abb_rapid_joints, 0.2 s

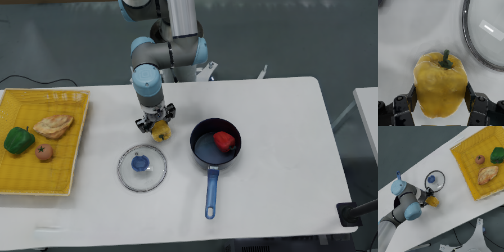R joints 127 -105 -120 -45 90 -20, 468 189 46, 0 1 -100, 84 -54 0, 62. Camera 827 512 1011, -39 -21 -90, -47 88 -1
MoveAbsJ [127.2,-104.9,-120.0,-45.2,89.9,-20.1], vmax, fine, tool0;
g_MoveTo 62.4;

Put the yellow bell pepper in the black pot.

MoveAbsJ [127.2,-102.9,-119.2,-48.0,89.9,-20.1], vmax, fine, tool0;
g_MoveTo 22.0;
